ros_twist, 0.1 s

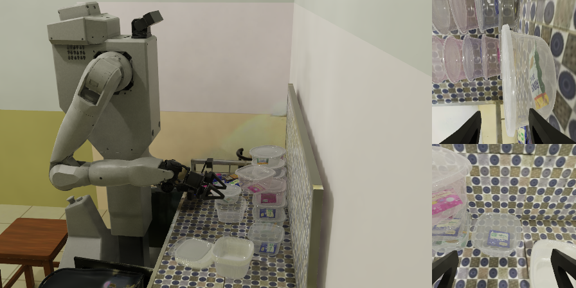R 454 -252 254, 93 0 -37, 1 -100 2, 89. L 352 171 57, 100 6 -8, -8 0 -100, 46. Camera 599 -1747 996, -11 93 -34, 99 11 0

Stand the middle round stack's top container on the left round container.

right_twist: {linear: {x: 0.000, y: 0.000, z: 0.000}, angular: {x: 0.00, y: 0.00, z: 0.00}}
right_gripper: {position: 0.089}
left_twist: {linear: {x: -0.048, y: -0.001, z: -0.008}, angular: {x: 0.01, y: 0.03, z: 0.00}}
left_gripper: {position: 0.046}
